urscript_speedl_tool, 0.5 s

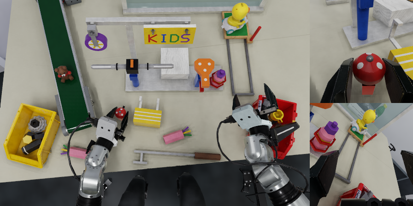R 263 663 224, -3 17 98, 70 -70 14, 81. L -104 759 194, 35 26 90, 93 2 -37, 34. Camera 821, 0 96 28, 100 0 0

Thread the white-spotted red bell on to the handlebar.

speedl(in_tool([0.000, 0.000, 0.000, 0.00, 0.00, 0.00]), a=5) # right
rq_move(1) # right
speedl(in_tool([0.115, -0.163, 0.019, 0.21, 0.01, -0.48]), a=5) # left
rq_move(184) # left
